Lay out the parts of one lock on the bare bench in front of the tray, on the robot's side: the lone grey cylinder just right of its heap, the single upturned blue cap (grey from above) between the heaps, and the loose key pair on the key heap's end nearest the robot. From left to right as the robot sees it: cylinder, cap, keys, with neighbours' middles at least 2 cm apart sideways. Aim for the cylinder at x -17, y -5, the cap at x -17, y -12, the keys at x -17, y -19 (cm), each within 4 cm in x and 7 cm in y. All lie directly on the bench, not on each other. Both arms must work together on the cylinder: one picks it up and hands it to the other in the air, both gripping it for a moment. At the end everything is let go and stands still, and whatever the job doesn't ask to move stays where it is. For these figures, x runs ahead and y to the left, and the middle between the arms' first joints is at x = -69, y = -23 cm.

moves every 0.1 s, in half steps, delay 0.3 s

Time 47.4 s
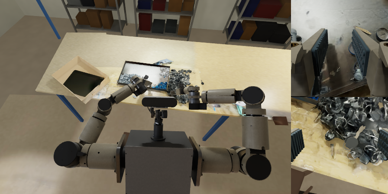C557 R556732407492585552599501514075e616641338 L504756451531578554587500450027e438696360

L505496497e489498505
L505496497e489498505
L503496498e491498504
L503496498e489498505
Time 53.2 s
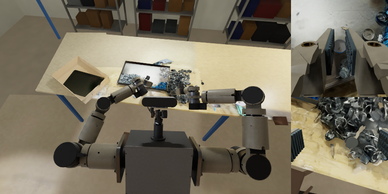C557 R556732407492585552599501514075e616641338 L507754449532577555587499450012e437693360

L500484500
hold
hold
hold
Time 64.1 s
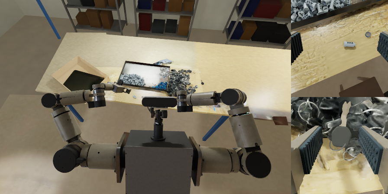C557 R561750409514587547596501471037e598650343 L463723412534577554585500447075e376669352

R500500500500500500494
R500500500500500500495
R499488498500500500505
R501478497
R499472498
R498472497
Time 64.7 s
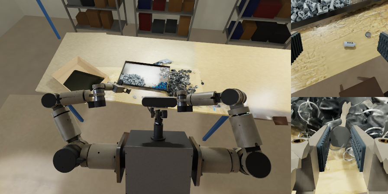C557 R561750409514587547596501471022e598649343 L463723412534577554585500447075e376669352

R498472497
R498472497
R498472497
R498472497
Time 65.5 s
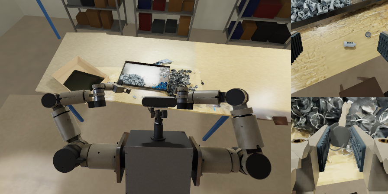C557 R561739408514587547596501470022e600645340 L463723412534577554585500447075e376669352

R491502504500496500500e499502503
R465506509500484500500e492512510
R434514513497470499500e482526517
R407520516497462499500e473538525
R390522516497456499500e469548528
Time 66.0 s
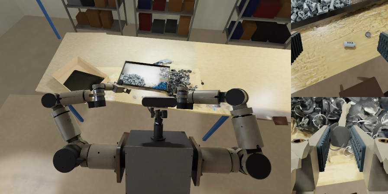C557 R559739408512587548596501474022e599646340 L463723412534577554585500447075e376669352

R382526512498452501500e467554527
R383526509499452503500e466556525
R391526506498454501500e466556521
R404524504501460502500e467552515
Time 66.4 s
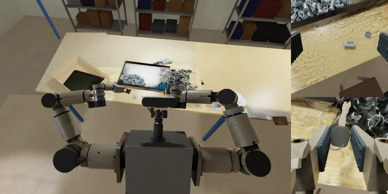C557 R538743412498588548600500505022e594654345 L463723412534577554585500447075e376669352

R423522501501466502500e473544511
R444516499501476502500e481534508
R467510498501488502500e488520503
R489504498e496508501
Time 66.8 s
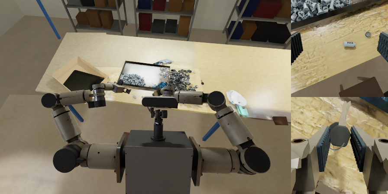C557 R516748413481587545593501537022e588665349 L463723412534577554585500447075e376669352

hold
hold
hold
hold
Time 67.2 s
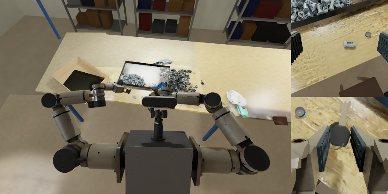C557 R510750413477587544589501545022e585669350 L463723412534577554585500447075e376669352

R498510501
R498520501
R500524500
R500524500e488498493
R500520500e487496492
R502512503
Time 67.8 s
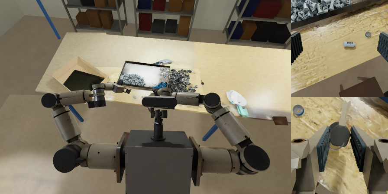C557 R510752413477587544589501545022e585670350 L463723412534577554585500447075e376669352

R501510502
R500508500
R500504500
R500502500
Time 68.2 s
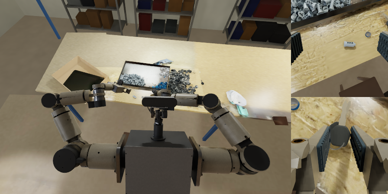C557 R510756413477587544589501545022e584671349 L463723412534577554585500447075e376669352

R500502500500500500518
R500502500500500500518
R500500500500500500513
hold
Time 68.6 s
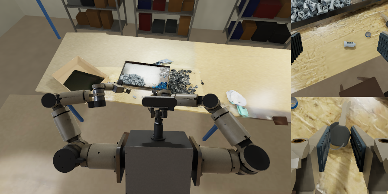C557 R510757413477587544589501545024e583671349 L463723412534577554585500447075e376669352

hold
hold
hold
R501488497
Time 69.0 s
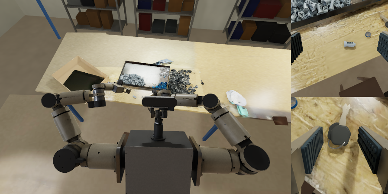C557 R510757413477587544589501545039e583671349 L463723412534577554585500447075e376669352

R501478497
R501474497500500500537
R502472496500500500537e496476486
R502472496500498500526e496474486
R503472501502500499508
R502472499
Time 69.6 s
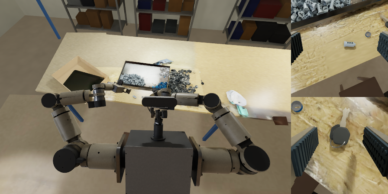C557 R510753413477587544589501545059e584668348 L463723412534577554585500447075e376669352

R501472497
R501484497
hold
hold
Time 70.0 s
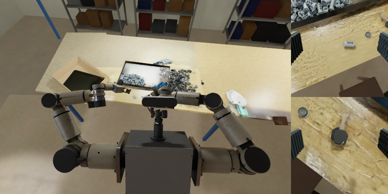C557 R511747412477587544589501545076e583664346 L463723412534577554585500447075e376669352

hold
R512474497e515482497
R533422480e540444488
R534410475e543436481
R517452489e521468488
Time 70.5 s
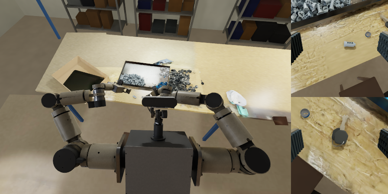C557 R511744411477587544589501545076e585662346 L463723412534577554585500447075e376669352

R502490499
R500500500
hold
hold
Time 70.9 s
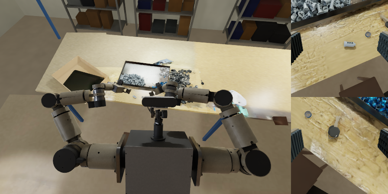C557 R516732408477587544589501545076e590654343 L463723412534577554585500447075e376669352

hold
hold
hold
hold
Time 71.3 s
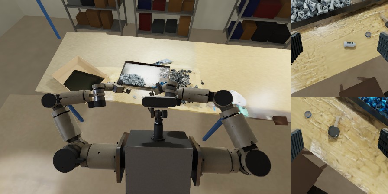C557 R516732408477587544589501545076e590654343 L463723412534577554585500447075e376669352

hold
hold
hold
hold
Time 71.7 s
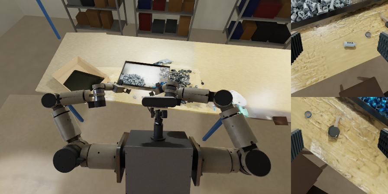C557 R516732408477587544589501545076e590654343 L463723412534577554585500447075e376669352

hold
hold
hold
hold
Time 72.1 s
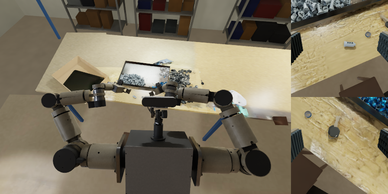C557 R516732408477587544589501545076e590654343 L463723412534577554585500447075e376669352

done
